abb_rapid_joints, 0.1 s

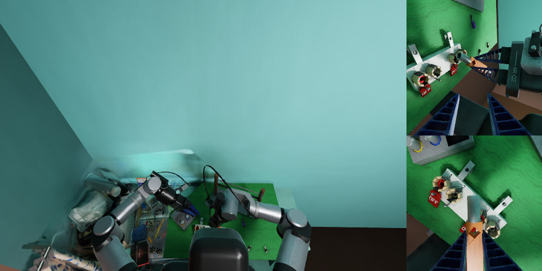R joints -77 -48 58 -112 -82 84 -48, 332 -40 185, 7 25 -97, 61 -78 -15, 22. L joints -65 63 -53 -82 135 74 82, 362 67 258, -20 -80 -57, -15 -55 82, 42. Camera -65 0 1267, 71 3 -71, 2 -100 -2
T_ROB_R: MoveAbsJ [-76.7,-48.5,58.0,-112.2,-82.2,84.1,-48.5], vmax, fine, tool0;
T_ROB_R: g_MoveTo 22.0;
T_ROB_L: MoveAbsJ [-65.1,62.9,-53.1,-82.4,134.9,74.3,81.6], vmax, fine, tool0;
T_ROB_L: g_MoveTo 41.5;

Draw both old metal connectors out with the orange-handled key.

T_ROB_R: MoveAbsJ [-75.3,-48.8,56.2,-111.2,-83.1,84.1,-26.9], vmax, fine, tool0;
T_ROB_R: g_MoveTo 0.0;
T_ROB_L: MoveAbsJ [-65.0,63.1,-53.2,-82.9,134.8,74.1,81.3], vmax, fine, tool0;
T_ROB_L: g_MoveTo 42.3;
